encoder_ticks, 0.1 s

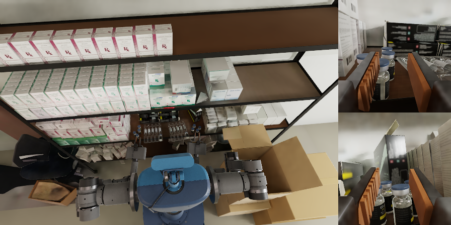R joints -71 90 -50 -87 99 133, 428 -224 61, 91 -16 39, -12 -99 -11, 25. L joints 67 60 -78 84 73 -136, 429 220 60, 98 -14 13, -15 -99 4, 23. Camera -175 25 1278, 56 -4 -83, -9 -100 -1
1243,3072,1476,1058,3178,3564,25,2811,2729,1164,3005,2881,503,23

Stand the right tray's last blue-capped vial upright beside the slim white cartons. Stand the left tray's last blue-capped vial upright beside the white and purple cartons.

1262,3049,1354,1134,3164,3471,23,2797,2714,1072,2907,2847,590,22
